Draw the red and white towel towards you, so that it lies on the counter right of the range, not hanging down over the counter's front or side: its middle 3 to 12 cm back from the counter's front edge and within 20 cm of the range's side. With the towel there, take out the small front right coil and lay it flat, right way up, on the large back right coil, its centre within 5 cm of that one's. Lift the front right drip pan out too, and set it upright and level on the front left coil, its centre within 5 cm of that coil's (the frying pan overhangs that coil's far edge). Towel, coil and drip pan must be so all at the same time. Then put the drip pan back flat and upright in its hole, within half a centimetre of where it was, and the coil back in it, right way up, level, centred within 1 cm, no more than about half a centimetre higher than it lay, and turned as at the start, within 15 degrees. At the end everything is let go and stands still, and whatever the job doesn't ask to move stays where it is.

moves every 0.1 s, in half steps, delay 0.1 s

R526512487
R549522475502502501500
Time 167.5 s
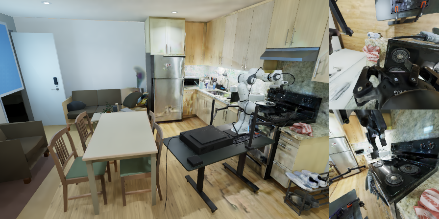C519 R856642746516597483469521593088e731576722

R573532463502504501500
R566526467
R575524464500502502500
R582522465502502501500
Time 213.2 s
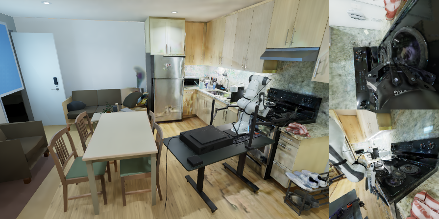C519 R878705778594530483471595507007e778583747

R497502497
R497502497
R497502497
R497502497
R498502499
R498502499
R498502499
R498502499
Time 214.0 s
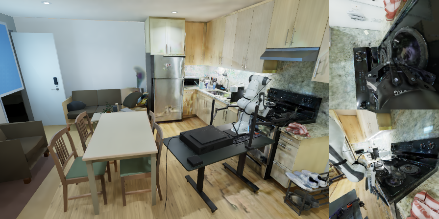C519 R878705778594530482471595507007e778583747

R498502499
R498502499
R498502499
hold
R498482499
R498464499
R515448511
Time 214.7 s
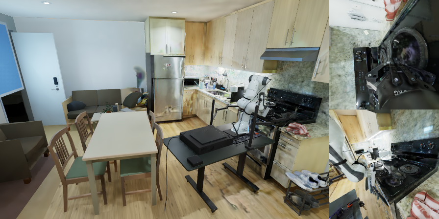C519 R878705778593531482470595506007e778582746

R535436522
R561434538
R583436549500498494493
R587444550500498492493
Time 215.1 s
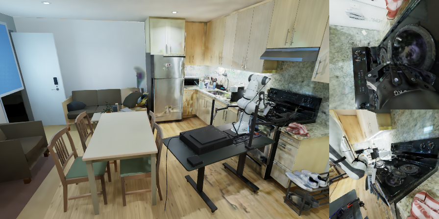C519 R881701781592534481467594507007e776581745

R597452556500498492493
R618452567501496489493
R618454565501496487493
R632454572503494487493
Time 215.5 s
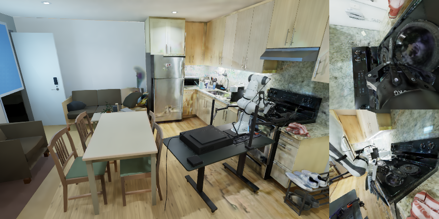C519 R885698784592535480466594507007e777582746

R632470563501494489493
R609488547500494492493
R590490537498494492493
R576488532498494492493
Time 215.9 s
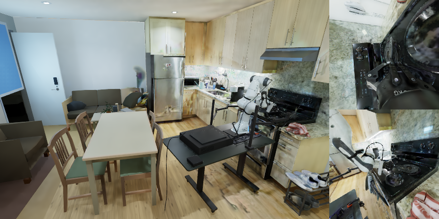C519 R899697791592534480467594508007e784586749

R560482526498494490493
R552482520498494490493
R547484513498496492493
R546486509498496492493
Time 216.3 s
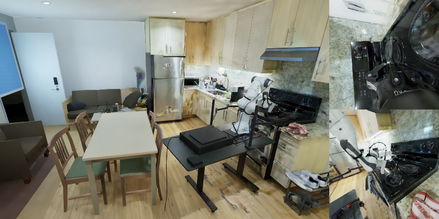C519 R904697793592534480467594508007e788589750

R543488508500496492493
R543490508500494492493
R541492508500494492493
R539494509500494492493
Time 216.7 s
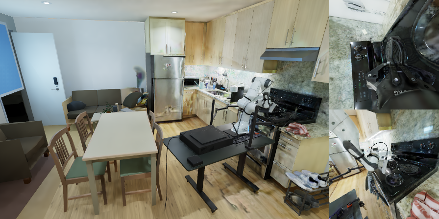C519 R907698793592533480468594507007e790590750

R533492508500494494493
R527490510500496494493
R523490509500496494493
R521490509500496494493
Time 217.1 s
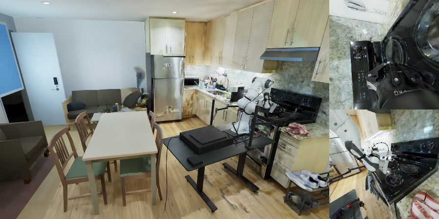C519 R909698793592533480468594507007e791591751

R519488510500496494493
R518488508500496494493
R518488508500496494493
R514488505500496494493
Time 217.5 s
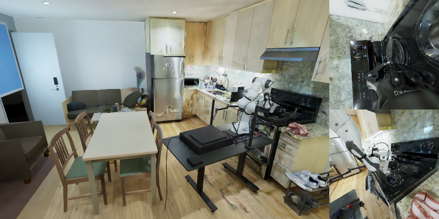C519 R910698793593532481468595506007e792591751

R508488506
R501490506
R499492502
R498494500
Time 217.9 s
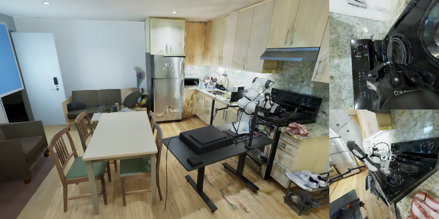C519 R911697794593531483470595506007e793592750

R497494497
R499494496
R499496496
R497496497
R497496497
R497496497
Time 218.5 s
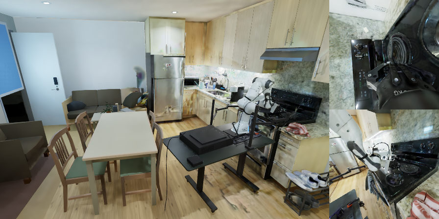C519 R912697794594531483470595507007e793592750

R497498497
R495498497
R496498499
R496500499
R496498499
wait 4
R502498514
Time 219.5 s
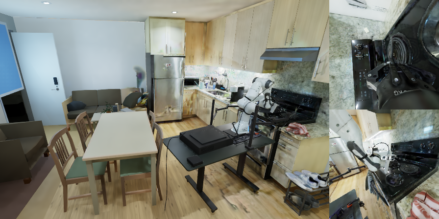C519 R911697794594530482471595507007e792592751

R505500530
R508506541
R514512546
R516520537500502506517
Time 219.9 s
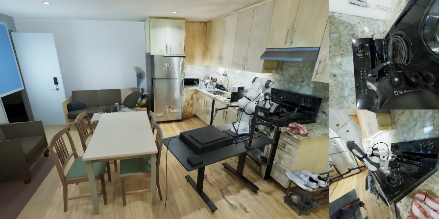C519 R911695798594529484472596507007e792592751

R517528525501504510517
R512542515500504516517
R509556510500504523509
R505570511502502531500
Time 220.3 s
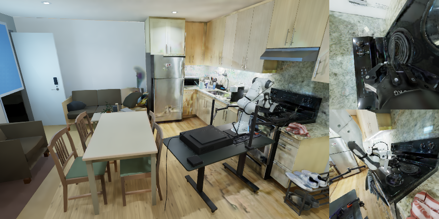C519 R911696799594531483470595508024e793592751

R505574513502500532500
R509566512503500528500
R511562510502500524500
R511560510501500520500
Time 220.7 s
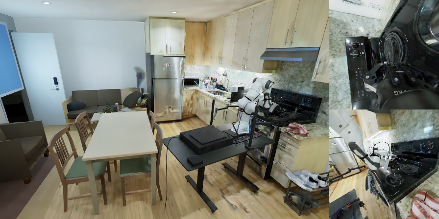C519 R910700800591538483463593509024e794593751

R509560510501500518500
R509554510500500516500
R509552512502500516500
R509552512502500516500
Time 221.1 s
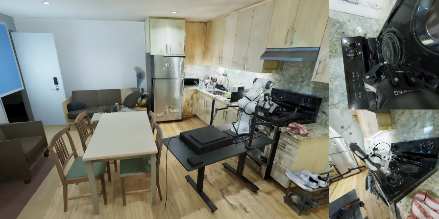C519 R910703800590540483461591509024e795594752

R509554510502500516500
R509550510502500514500
R509546510502500514500
R511542510502500514500
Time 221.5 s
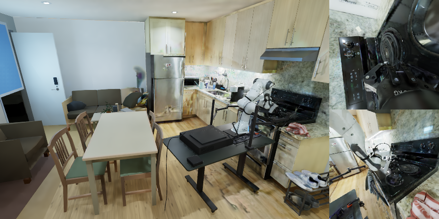C519 R910705800589541483460591509024e796595752

R511538510501500512500
R511536510501500512500
R509536510501500512500
R508532508501500512500
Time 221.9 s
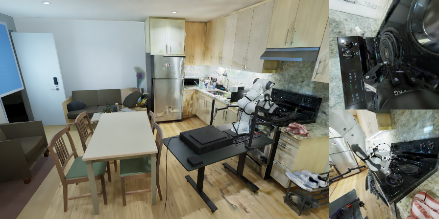C519 R911707800589543483458590510024e797596752

R507524504500500508500
R505514503
R502504500
hold
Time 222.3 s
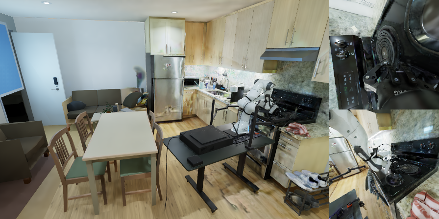C519 R912710801587546483455589510024e799597753

R496500499
R495500497
R495500497
R495500497
R496500499
R496500499
R496498499
R496498499
R496498499
R496498499
R496498499
R496498499
R498496499
R498496500
R487496499
R477494498
R464488497
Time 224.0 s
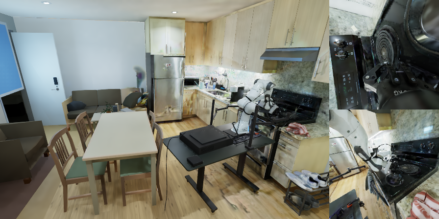C519 R911710801587547483454588509024e799597753

R456482497502500501500
R442462500504502507500
R431442503505502513500
R420436494506500523518
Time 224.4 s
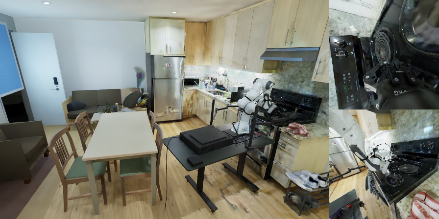C519 R904708802585551483450586511024e793593751

R413434481505498530518
R431450474504498524516
R435466455504498526507
R431482441504498532500
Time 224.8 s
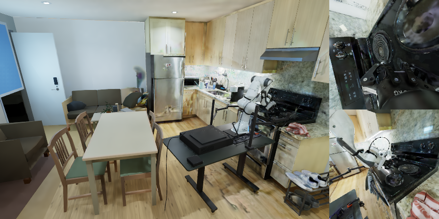C519 R893700801577562486439578514042e783585746

R440492441504500530500
R438488435504500532500
R432486435505498534500
R440488441504498530500
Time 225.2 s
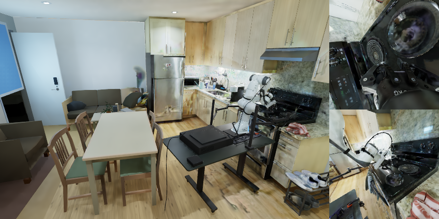C519 R885700794566574488428567517042e776581742

R434486436504498530500
R429488433505498534500
R438492442503498528500
R438498444504496532500
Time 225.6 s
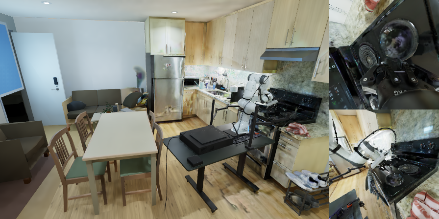C519 R875698786550586491416551520042e767577737

R437508448505496536500
R439520456505496544500
R443526463506496546500
R446536473505496550500
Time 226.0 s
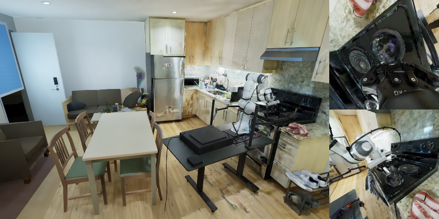C519 R867700779532595497408532522042e761576735

R448542482503494553500
R456546491503494551500
R468544498501494545500
R480542503501496537500
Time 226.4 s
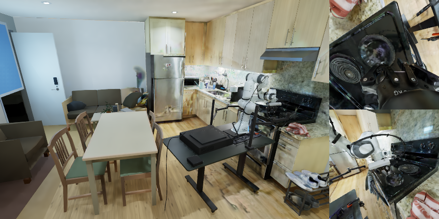C519 R859705776511599501403510522042e762576735

R489542507499496527500
R496540507499496519500
R498536507497496513500
R498534507497496511500
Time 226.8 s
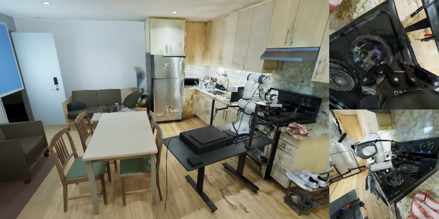C519 R858709776503600502402502522042e766577736

R500532506496496509500
R502530508498496507500
R504528507498498507500
R506522507497498505500
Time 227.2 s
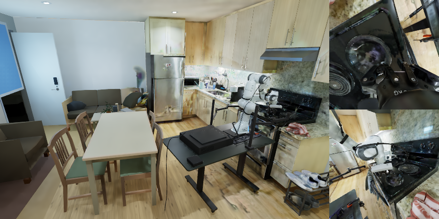C519 R857712776501600502402501521042e767577736

R508518508
R508516508
R508514508
R508514508
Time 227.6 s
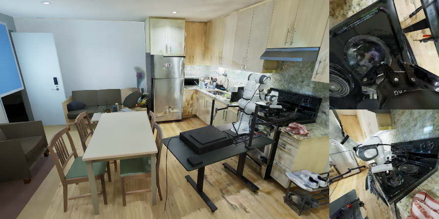C519 R857712776500600502402500521042e769578736

R508512506
R507510502
R504506501
hold
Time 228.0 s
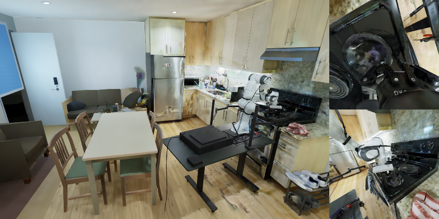C519 R858714777499600501402499521042e771578737

R497498497
R495496497
R495494497
R495494497
